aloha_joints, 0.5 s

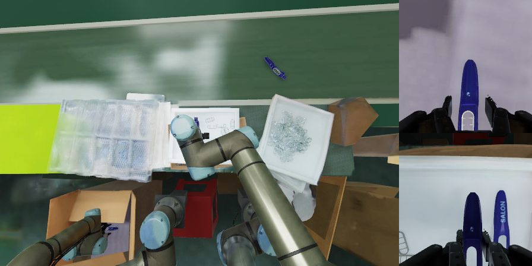R joints 113 -85 118 -123 -90 24, 376 79 126, 0 0 -100, 0 100 0, 28. L joints 188 -32 113 -171 -85 0, -224 716 -244, -9 -1 -100, -99 -14 9, 49. Camera 301 -10 894, 12 9 -99, 1 -100 -9
[3.280, -0.566, 1.980, -2.992, -1.492, 0.006, 0.56, 1.974, -1.492, 2.054, -2.145, -1.579, 0.418, 0.32]

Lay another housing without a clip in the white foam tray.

[3.280, -0.566, 1.980, -2.992, -1.492, 0.006, 0.57, 1.975, -1.426, 2.124, -2.279, -1.578, 0.413, 0.00]
